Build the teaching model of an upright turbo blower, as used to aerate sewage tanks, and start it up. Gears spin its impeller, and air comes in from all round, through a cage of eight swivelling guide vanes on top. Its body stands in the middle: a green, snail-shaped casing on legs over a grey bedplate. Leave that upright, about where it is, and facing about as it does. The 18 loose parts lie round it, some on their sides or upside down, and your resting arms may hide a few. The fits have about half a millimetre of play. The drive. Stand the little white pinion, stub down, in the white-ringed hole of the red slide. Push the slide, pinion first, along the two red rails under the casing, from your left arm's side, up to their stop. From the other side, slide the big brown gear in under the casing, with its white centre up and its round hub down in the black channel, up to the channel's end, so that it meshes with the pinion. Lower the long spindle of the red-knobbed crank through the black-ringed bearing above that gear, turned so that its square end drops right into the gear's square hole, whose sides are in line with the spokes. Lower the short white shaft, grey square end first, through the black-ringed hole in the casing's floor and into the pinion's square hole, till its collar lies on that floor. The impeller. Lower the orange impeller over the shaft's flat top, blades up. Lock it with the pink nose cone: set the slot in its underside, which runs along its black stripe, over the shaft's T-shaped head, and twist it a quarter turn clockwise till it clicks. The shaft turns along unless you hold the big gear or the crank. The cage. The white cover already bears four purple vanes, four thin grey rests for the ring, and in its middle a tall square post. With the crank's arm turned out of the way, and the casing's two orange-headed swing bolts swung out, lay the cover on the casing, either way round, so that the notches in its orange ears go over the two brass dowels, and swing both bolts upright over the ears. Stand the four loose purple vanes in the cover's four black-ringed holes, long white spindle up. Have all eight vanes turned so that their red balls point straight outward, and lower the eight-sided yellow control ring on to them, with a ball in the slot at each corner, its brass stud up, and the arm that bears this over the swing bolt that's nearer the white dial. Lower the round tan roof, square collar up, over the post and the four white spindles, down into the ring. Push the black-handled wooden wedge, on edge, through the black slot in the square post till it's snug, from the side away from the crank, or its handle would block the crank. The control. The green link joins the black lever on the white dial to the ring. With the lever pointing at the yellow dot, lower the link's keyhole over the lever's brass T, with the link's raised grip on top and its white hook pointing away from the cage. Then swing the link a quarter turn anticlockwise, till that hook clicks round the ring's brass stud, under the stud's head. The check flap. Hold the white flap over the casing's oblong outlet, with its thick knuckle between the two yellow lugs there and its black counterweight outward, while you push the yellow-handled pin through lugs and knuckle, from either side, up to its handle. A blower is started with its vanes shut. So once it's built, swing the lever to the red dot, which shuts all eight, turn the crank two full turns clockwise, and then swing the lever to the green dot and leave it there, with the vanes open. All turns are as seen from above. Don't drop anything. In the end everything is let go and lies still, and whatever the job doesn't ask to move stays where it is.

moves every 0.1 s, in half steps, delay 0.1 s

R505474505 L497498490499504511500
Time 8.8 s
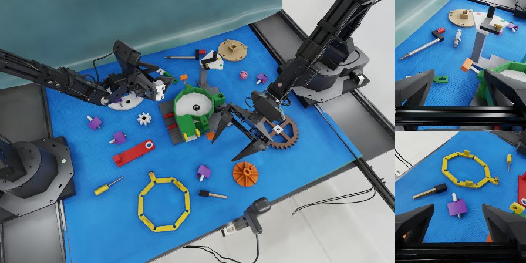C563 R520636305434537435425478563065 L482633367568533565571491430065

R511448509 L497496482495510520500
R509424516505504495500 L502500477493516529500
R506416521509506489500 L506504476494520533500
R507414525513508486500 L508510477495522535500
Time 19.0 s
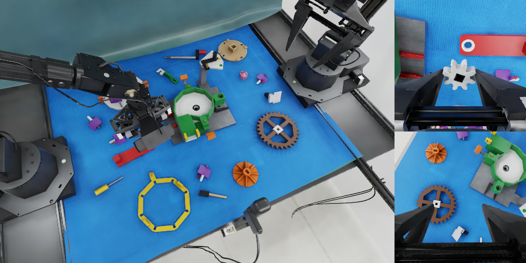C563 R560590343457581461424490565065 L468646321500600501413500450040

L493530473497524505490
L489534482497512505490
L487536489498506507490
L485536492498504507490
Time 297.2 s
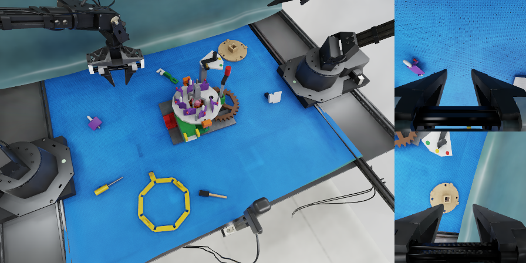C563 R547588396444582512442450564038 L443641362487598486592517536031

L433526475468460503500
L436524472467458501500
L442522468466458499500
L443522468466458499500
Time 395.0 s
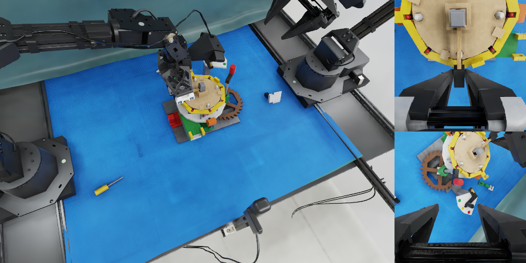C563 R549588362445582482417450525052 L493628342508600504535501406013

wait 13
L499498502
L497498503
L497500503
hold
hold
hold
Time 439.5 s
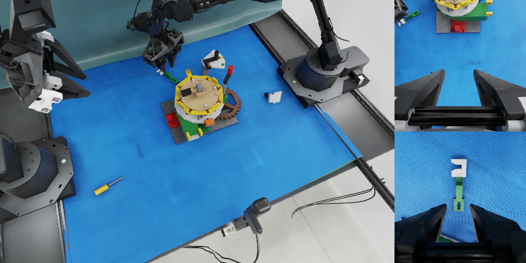C563 R479649391500600499561501579030 L450589318552582524536504407037

hold
R502526499
R502548501
R504544501
R508554500
R510564499
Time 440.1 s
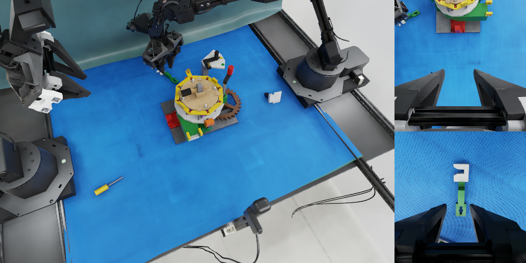C563 R478651391497600499561503579030 L450589318552582524536504407037

R510558499498500494500
R512548499498500494500
R513542501498500492500
R513538501500500492500
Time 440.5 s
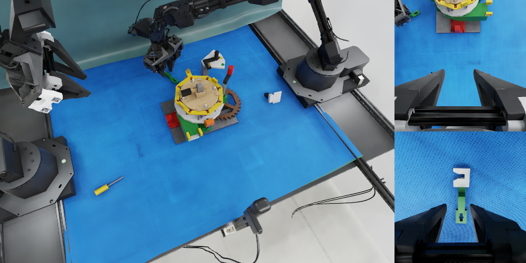C563 R478655391496600499561504579030 L450589318552582524536504407037

R513534501500500492500
R512530499500498494500
R512530499500498494500
R510530499500498494500
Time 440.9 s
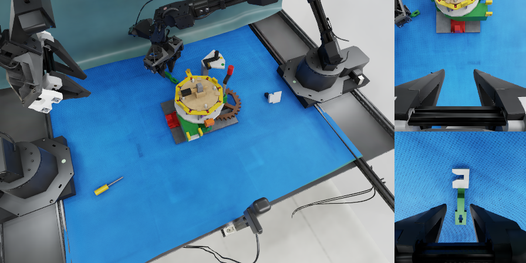C563 R478656391496600498562504579030 L450589318552582524536504407037

R512528497500498492500
R510522497498500494469
R506514498499500496469
R502508499499500498482
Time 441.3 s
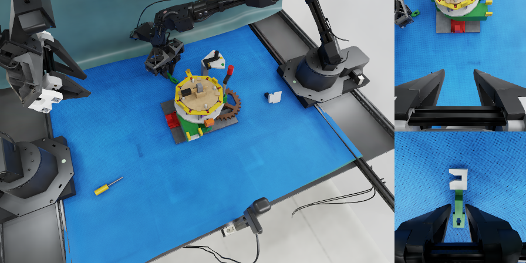C563 R479658391499600498562502579013 L450589318552582524536504407037

R502506499499500498491
R502506499499500498491
R502506499499500498491
R502506499
R502506499
R502506499
R502506499
R502494499
R502482499
R500470500
R496460499
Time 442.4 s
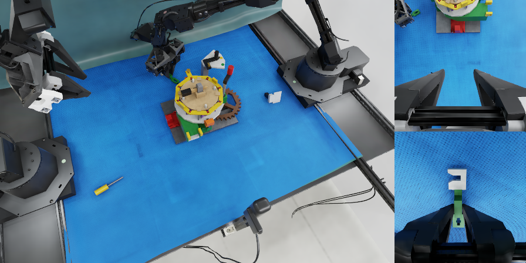C563 R480658391501600498562501579009 L450589318552582524536504407037

R492460500
R488464501500500508491
R485466500500500508491
R485466500500500508491
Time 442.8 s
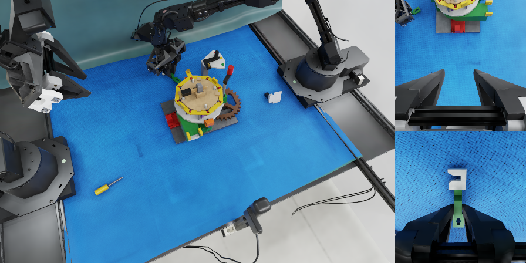C563 R481658391503600498561499579009 L450589318552582524536504407037

R485466500500500508491
R485466500500500508491
R488470501500500508491
R490476501502500506491
R494488500
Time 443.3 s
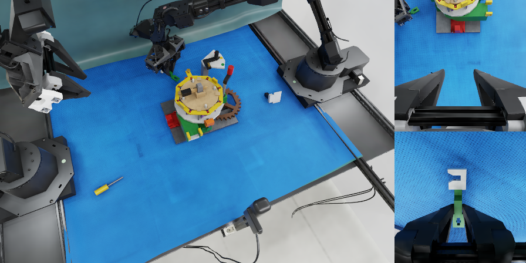C563 R480655391501600498561501579009 L450589318552582524536504407037

R498496501
hold
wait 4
R506476498500504500491
R512452497500508500491
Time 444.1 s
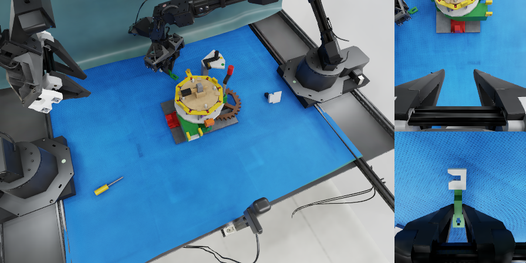C563 R479653391500600499561501579009 L450589318552582524536504407037

R529422492499518498491
R546410487499524496491
R565408486499530496491
R574414482501532496491
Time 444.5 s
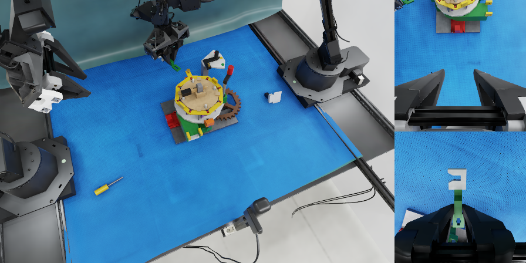C563 R484639390498600499571502571009 L450589318552582524536504407037

R582424482500534494491
R590432480500536492491
R591452483500534492491
R585468485500530492491
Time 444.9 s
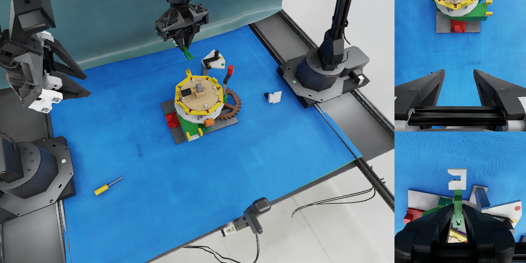C563 R497623388498600499585502553009 L450589318552582524536504407037

R569484487500524492491
R559508488500520492491
R553526490500518492491
R545532492500514492491
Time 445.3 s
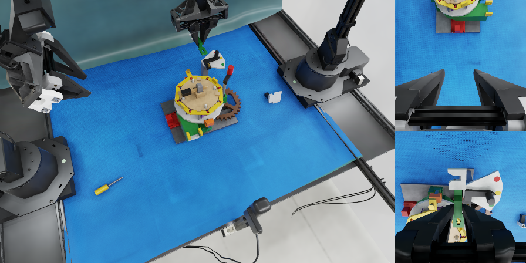C563 R509617386499600499592502539009 L450589318552582524536504407037

R529538494500508494491
R515542496500502494491
R509542495500500494491
R507540496500500492491
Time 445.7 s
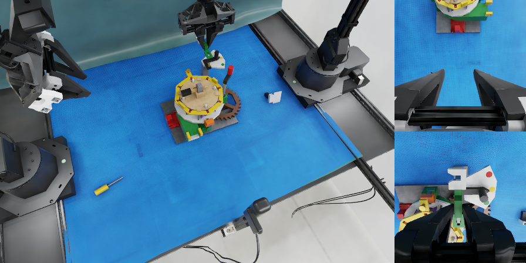C563 R512620385498600499594502534009 L450589318552582524536504407037

R507540496500500492491
R507544496500500492491
R509546495499500490491
R509544495499500490491
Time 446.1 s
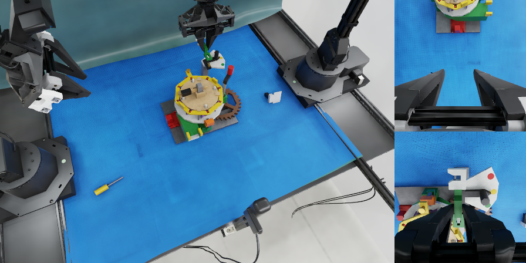C563 R512622385497600499594503534009 L450589318552582524536504407037

R510540497499500490491
R510536497499500490491
R510536497501500489491
R510534497501500489491
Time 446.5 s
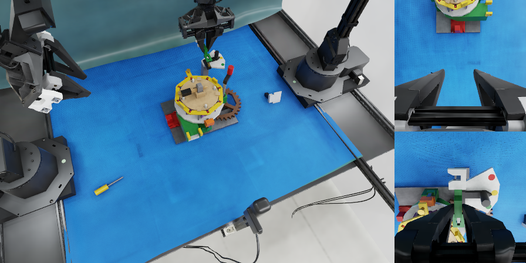C563 R512623385497600499594503534009 L450589318552582524536504407037

R510534497499498488491
R508526498500498492491
R504516499
R502508499
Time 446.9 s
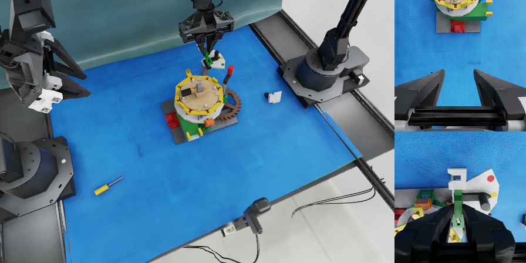C563 R513626385501600499594500534009 L450589318552582524536504407037

hold
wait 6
R501502502
R501506502500498500491
R499508502
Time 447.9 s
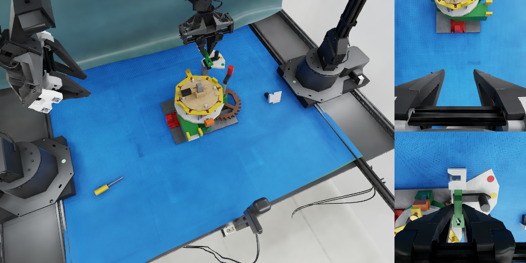C563 R513627385501600499594499535009 L450589318552582524536504407037

R499510502
R498512501
R500512500
R501506502
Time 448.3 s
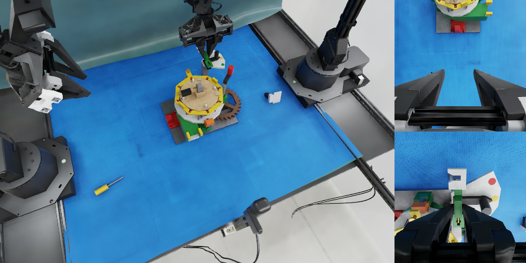C563 R513629385501600499594499535009 L450589318552582524536504407037

hold
hold
hold
R501508502
R500514500501498496491
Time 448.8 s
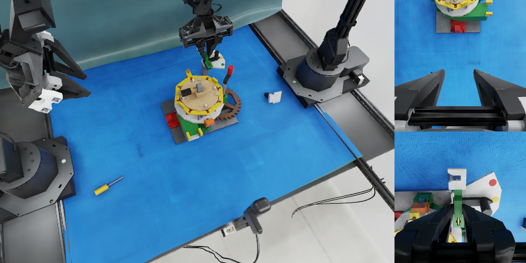C563 R513630385501600499593499535009 L450589318552582524536504407037

R500510500
hold
hold
R498504501
R498504501
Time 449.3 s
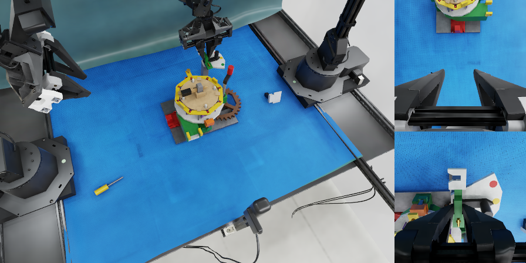C563 R513631385502600499593498536009 L450589318552582524536504407037

hold
R500504500
R500504500
R500504500
R500504500
R500504500
R500504500
R500504500
R500504500
R495502497500484500491
R493500496500468500491
R490500494500460500491
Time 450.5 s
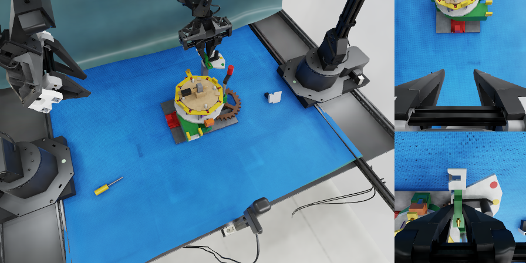C563 R513631385503600499591498541009 L450589318552582524536504407037

R487500491500458500491
R485500490501458502491
R485500490501458502491
R486500487501458502491
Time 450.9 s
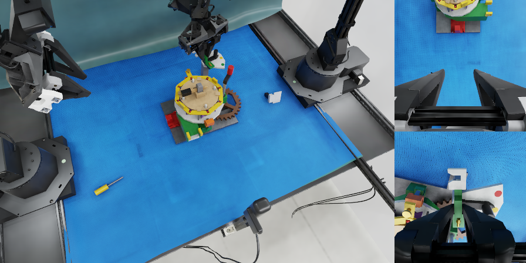C563 R511631385503600501577497564009 L450589318552582524536504407037

R486500487501458502491
R486498487501456504491
R486498485501456504491
R488498485501456504491
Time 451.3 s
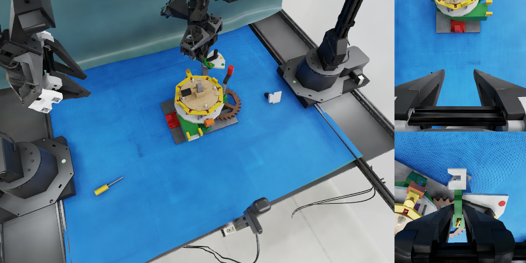C563 R509631383502600502557497582009 L450589318552582524536504407037

R490498486501458504491
R490498486499458502491
R491498484499458502491
R491498484499458502491
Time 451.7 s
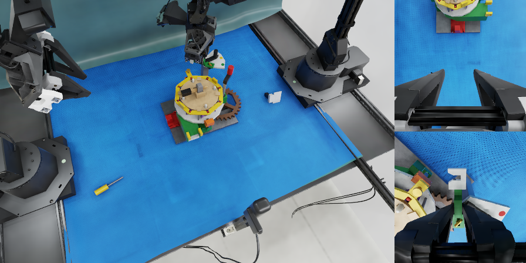C563 R507631381501600503532497595009 L450589318552582524536504407037

R492498486499458502491
R494498485499458504491
R494498485499458504491
R495496489499474504491
